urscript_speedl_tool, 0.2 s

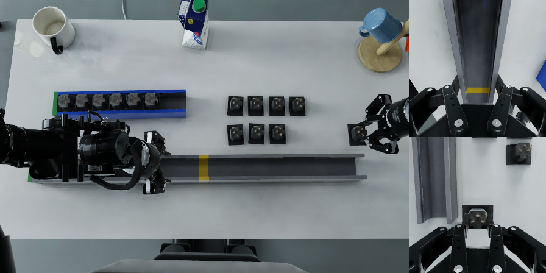R 390 822 205, -26 97 0, 0 0 100, 32. L -84 849 122, 31 95 0, -1 0 100, 62. Camera 904, 1 97 23, 100 -1 0

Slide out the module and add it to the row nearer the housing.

speedl(in_tool([0.119, 0.032, 0.051, 0.00, 0.00, 0.00]), a=5) # right
rq_move(180) # right
speedl(in_tool([0.000, 0.000, 0.000, 0.00, 0.00, 0.00]), a=5) # left
rq_move(93) # left
